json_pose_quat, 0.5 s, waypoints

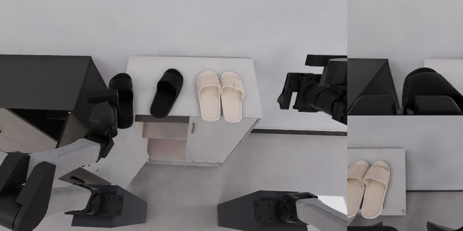R 299 -305 212, 74 0 -67, 0 -100 0, 73. L 374 312 75, 96 25 -16, 23 -97 -12, 3. Camera -33 37 736, 46 3 -89, 4 -100 -1
{"right": {"position": [0.299, -0.305, 0.212], "rotation": [0.000, 0.915, -0.002, 0.403], "gripper": 0.073}, "left": {"position": [0.374, 0.312, 0.075], "rotation": [0.120, -0.760, -0.050, -0.636], "gripper": 0.003}}

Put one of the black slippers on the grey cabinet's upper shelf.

{"right": {"position": [0.298, -0.305, 0.211], "gripper": 0.074}, "left": {"position": [0.376, 0.314, 0.106], "rotation": [0.110, -0.753, -0.056, -0.646], "gripper": 0.000}}
